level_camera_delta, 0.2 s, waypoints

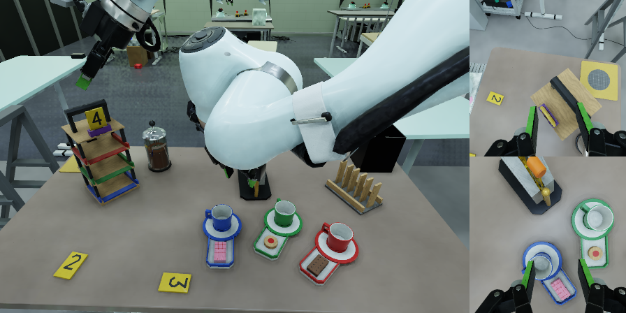R 18 397 492, 18 94 29, 84 0 -54, 60. L -352 210 624, -63 77 -13, -21 -1 98, 52. Camera 563, 0 57 83, 100 -1 0

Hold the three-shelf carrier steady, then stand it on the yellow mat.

R480533458519475492509 L494504514506475481495
